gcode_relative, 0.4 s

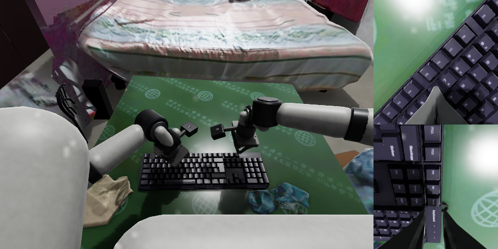R 456 -135 57, 0 0 -100, 100 0 0, 20. L 427 82 37, 25 -22 -94, -70 -71 -2, 0. Base. Camera 65 58 582, 70 -1 -72, 0 -100 1

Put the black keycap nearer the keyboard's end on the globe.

T1 G91 G1 X-0.1 Y0.6 Z-4.7 A0.0 B0.0 C0.0 S19.5
T2 G91 G1 X-2.8 Y0.7 Z-2.1 A-0.3 B-0.4 C0.0 S0.0
